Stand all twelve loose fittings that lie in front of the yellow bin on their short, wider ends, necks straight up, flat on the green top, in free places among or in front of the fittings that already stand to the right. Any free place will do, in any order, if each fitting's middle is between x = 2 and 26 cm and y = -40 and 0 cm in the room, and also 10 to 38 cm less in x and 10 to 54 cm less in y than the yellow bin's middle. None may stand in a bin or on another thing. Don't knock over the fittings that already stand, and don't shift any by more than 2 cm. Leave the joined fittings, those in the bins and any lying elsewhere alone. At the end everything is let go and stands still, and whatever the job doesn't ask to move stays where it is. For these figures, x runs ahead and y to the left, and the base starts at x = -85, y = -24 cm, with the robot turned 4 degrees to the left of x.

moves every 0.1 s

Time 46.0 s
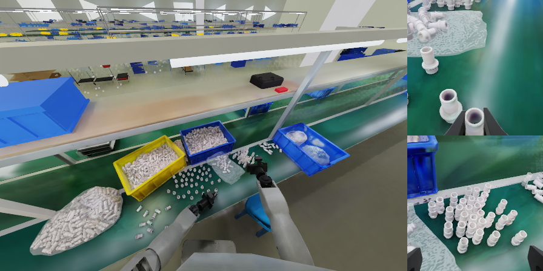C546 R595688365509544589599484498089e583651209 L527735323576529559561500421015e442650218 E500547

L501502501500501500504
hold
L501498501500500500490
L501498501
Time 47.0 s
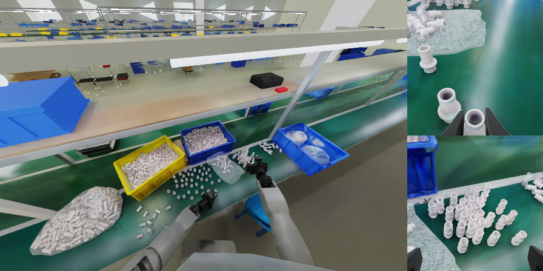C546 R595688365509544589599484498089e583651209 L528735323576529558561500421023e443650219 E500547

L500499500500500500512
hold
L496493498
L492486496
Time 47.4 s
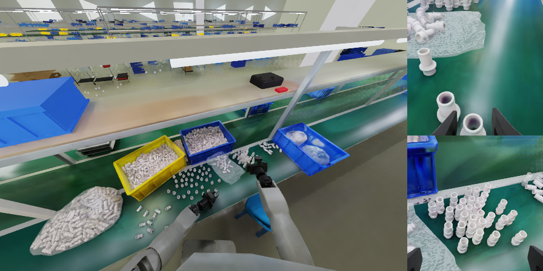C546 R595688365509544589599484498089e583651209 L529733323577528558560500420030e441650218 E500547

L485480492500502503500
L473484487499503507500
L464487486499505512500
L462488487499506515500
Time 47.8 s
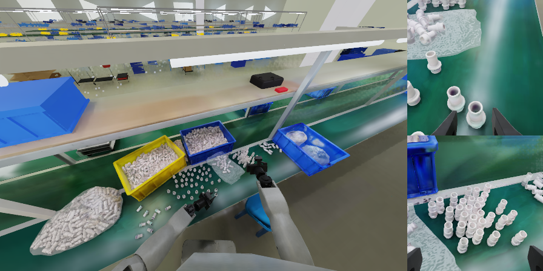C546 R595688365509544589599484498089e583651209 L520727319576537553556505417030e429647213 E500547

L462488488499506515500
L462489489499506515500
L463492488499507515500
L463494487498507515500
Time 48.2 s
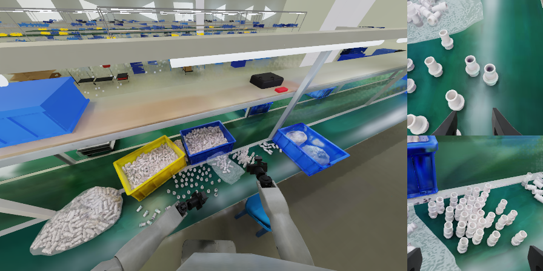C546 R595688365509544589599484498089e583651209 L507723316571553547546515413030e414641212 E500547

L462496487498507516500
L462496488498507516500
L462496489498508515500
L461496490499507515500
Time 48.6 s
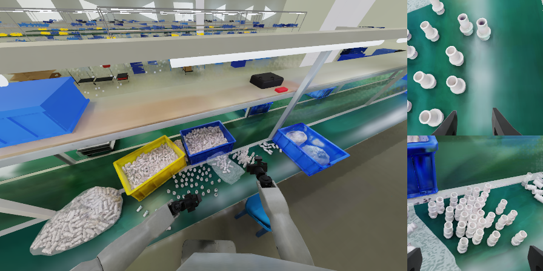C546 R595688365509544589599484498089e583651209 L493723310562569538534520408030e402633213 E500547

L460496493499507516500
L461497492499507516500
L462497491499507515500
L462498492499507515500
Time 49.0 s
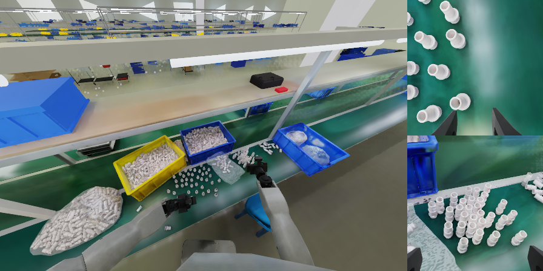C546 R595688365509544589599484498089e583651209 L479723306549581531519525405030e392626215 E500547

L461499491498507515500
L462499493499507515500
L462498494499507515500
L462499493499507516500
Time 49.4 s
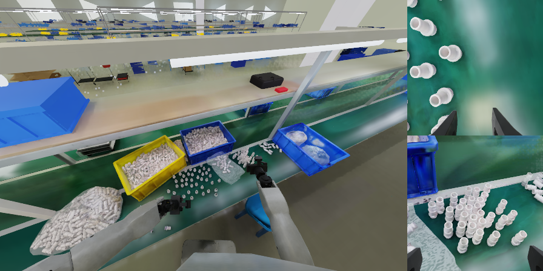C546 R595688365509544589599484498089e583651209 L465724302533591525504525403030e385619217 E500547

L462499493499506516500
L462500494499506515500
L462501493498507515500e486481510
L462501494498507515500e487482511
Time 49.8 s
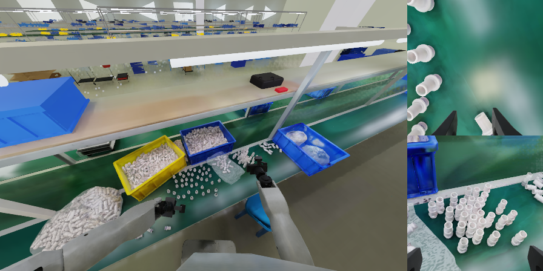C546 R595688365509544589599484498089e583651209 L452726298515597520489521403030e380614220 E500547

L461500496499506515500
L462500497500506515500
L463502495499506515500
L464504493498507515500
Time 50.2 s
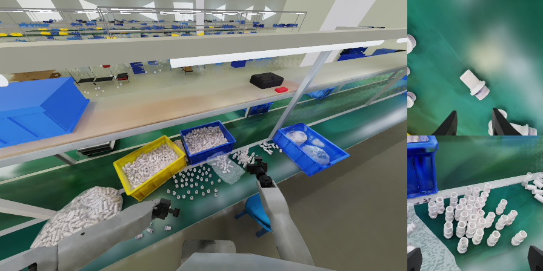C546 R595688365509544589599484498089e583651209 L438727295497598518476517404030e378610223 E500547

L469504494499507515500
L471504497499506516500
L477503499499506515500
L482503500499506515500
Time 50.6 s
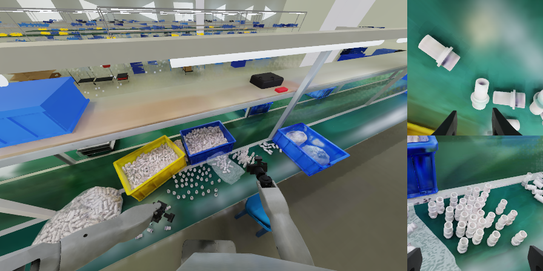C546 R595688365509544589599484498089e583651209 L426729293476596517464508407030e377609226 E500547

L487503502499506515500
L492503501499506514500
L497505503500503508500
L500506504
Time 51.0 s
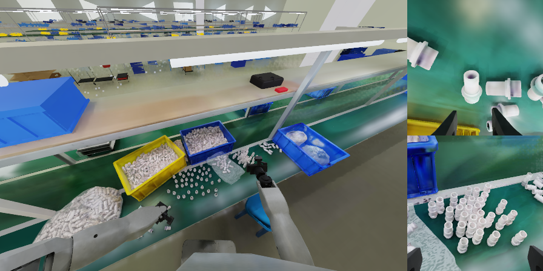C546 R595688365509544589599484498089e583651209 L424732292463591518457500410030e380612229 E500547

L499507501
L499506500
L499507499
L500507499
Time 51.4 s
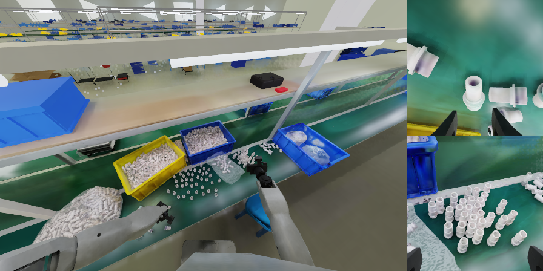C546 R595688365509544589599484498089e583651209 L423734293462591518457501410030e381613229 E500547

L500504499
L500502498
Le501501495
hold
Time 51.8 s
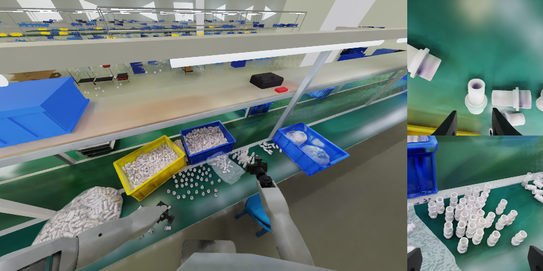C546 R595688365509544589599484498089e583651209 L423735294463591519458501409030e382614229 E500547

L500500497
L500501496
hold
hold
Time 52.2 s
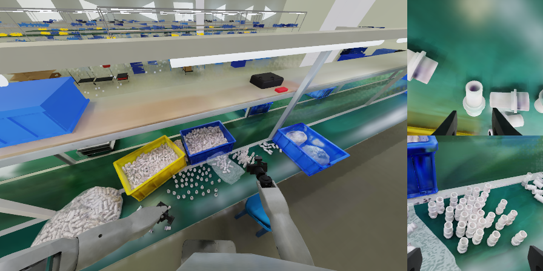C546 R595688365509544589599484498089e583651209 L423735293463591518458501409030e382615228 E500547

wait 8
L500503500
L501507500
L501509499
L502508499
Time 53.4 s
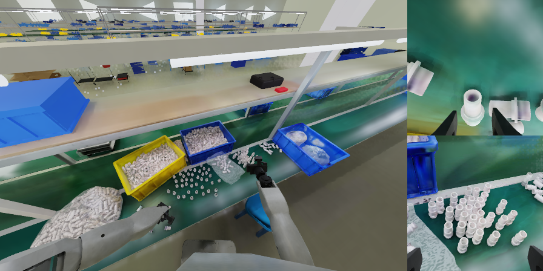C546 R595688365509544589599484498089e583651209 L423738293462591518458500409030e384616228 E500547

L501507500
L500506500
L501506500
L501507500
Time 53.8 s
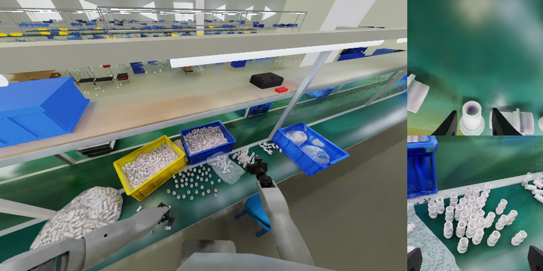C546 R595688365509544589599484498089e583651209 L423741293462591518458500409030e385618228 E500547

L501504500
hold
hold
hold
hold
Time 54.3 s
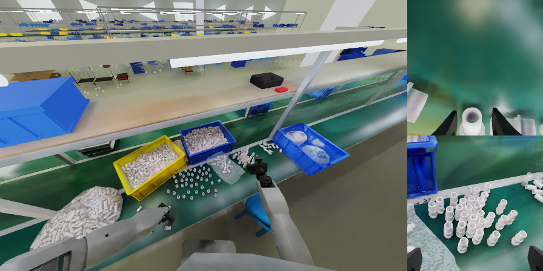C546 R595688365509544589599484498089e583651209 L423742293462591518458500409030e386618228 E500547

L500499501500501499471
L500499500500501499471
L499498500500500500484
L500498500500500500487
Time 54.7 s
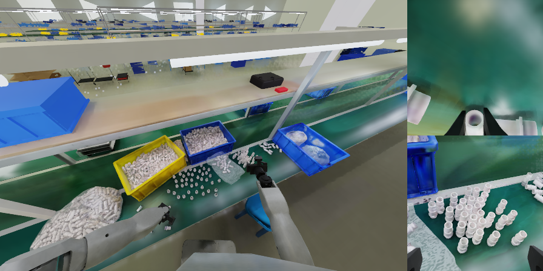C546 R595688365509544589599484498089e583651209 L424742293463591518457501410015e386618228 E500547

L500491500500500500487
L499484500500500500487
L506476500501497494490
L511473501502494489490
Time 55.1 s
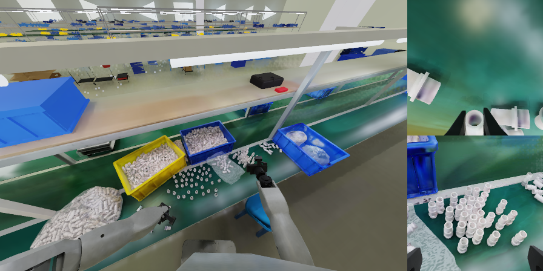C546 R595688365509544589599484498089e583651209 L427737293469593517460503409015e383616227 E500547

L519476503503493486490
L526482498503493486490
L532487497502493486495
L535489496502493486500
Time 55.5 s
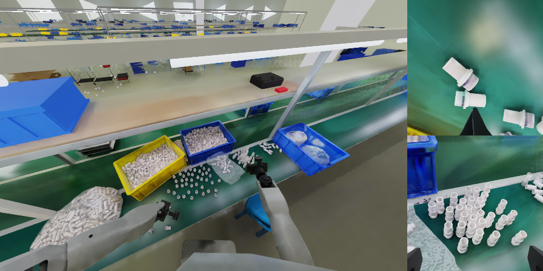C546 R595688365509544589599484498089e583651209 L436730294485597519472514405000e380613224 E500547

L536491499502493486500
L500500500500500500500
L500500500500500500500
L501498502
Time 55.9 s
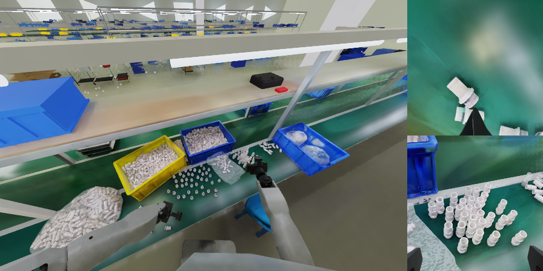C546 R595688365509544589599484498089e583651209 L441729293491598519477517404000e381614222 E500547

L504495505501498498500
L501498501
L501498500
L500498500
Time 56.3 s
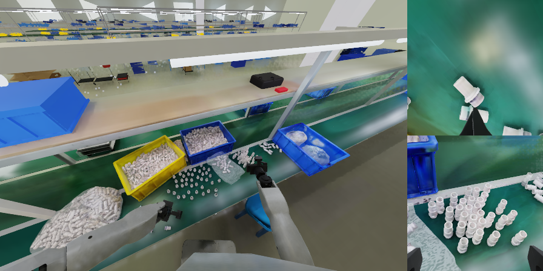C546 R595688365509544589599484498089e583651209 L441729294492598520478517404000e381614222 E500547

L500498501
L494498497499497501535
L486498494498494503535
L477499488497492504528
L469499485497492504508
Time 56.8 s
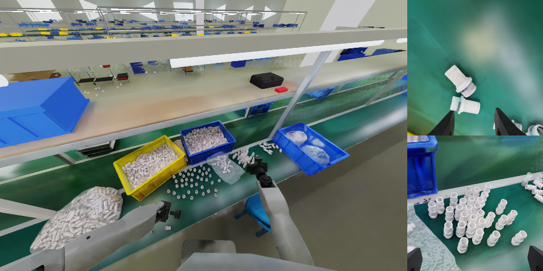C546 R595688365509544589599484498089e583651209 L437729292487598517484515402034e380613221 E500547

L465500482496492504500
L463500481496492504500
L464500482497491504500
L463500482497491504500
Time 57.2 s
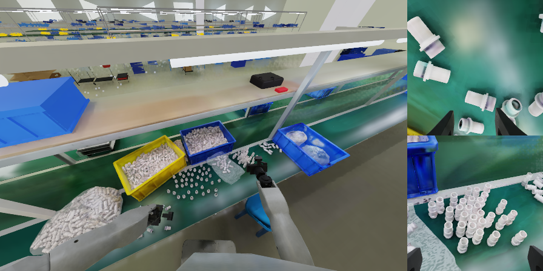C546 R595688365509544589599484498089e583651209 L424729286481598510495510401035e376608218 E500547

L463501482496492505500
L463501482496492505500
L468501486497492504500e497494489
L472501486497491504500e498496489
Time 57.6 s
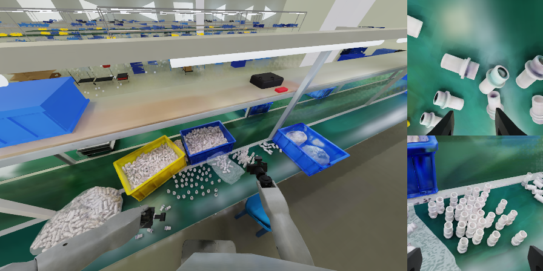C546 R595688365509544589599484498089e583651209 L411729282475597505506507400035e374605215 E500547

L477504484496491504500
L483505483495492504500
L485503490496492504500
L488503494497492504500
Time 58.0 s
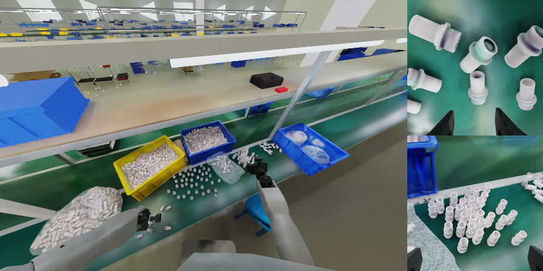C546 R595688365509544589599484498089e583651209 L404730276469595496517502401035e374605213 E500547

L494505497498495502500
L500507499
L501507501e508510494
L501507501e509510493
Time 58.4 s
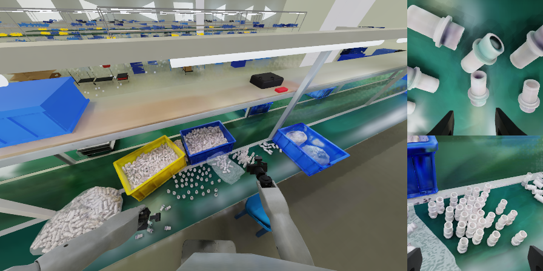C546 R595688365509544589599484498089e583651209 L402732278468595495520502402035e376608213 E500547

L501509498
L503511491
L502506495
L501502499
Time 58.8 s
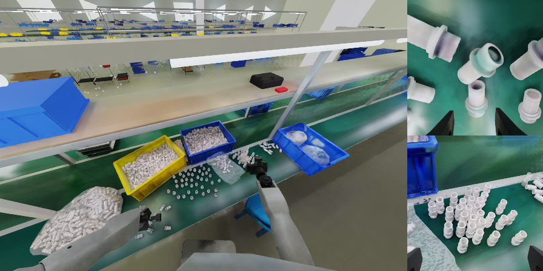C546 R595688365509544589599484498089e583651209 L403735276468595494521501402035e378610212 E500547

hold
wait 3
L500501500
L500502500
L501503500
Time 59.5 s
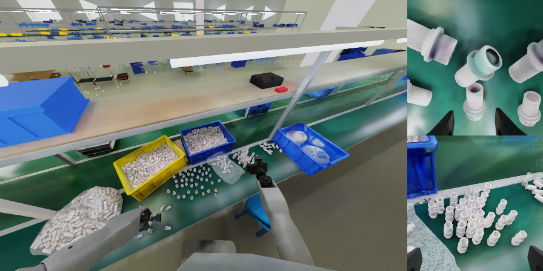C546 R595688365509544589599484498089e583651209 L403736276468595493521500402035e378611212 E500547

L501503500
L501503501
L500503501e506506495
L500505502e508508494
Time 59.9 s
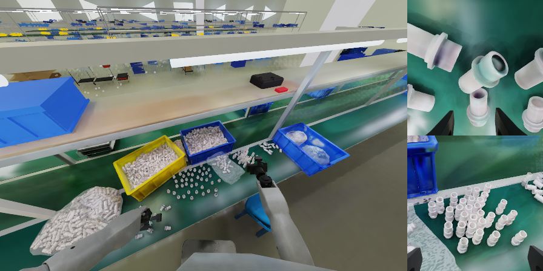C546 R595688365509544589599484498089e583651209 L402737278468595495520502402035e379613211 E500546

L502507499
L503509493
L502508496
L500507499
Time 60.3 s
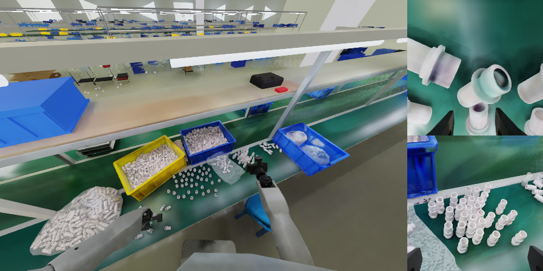C546 R595688365509544589599484498089e583651209 L403741277468595494521501402035e382615210 E500546

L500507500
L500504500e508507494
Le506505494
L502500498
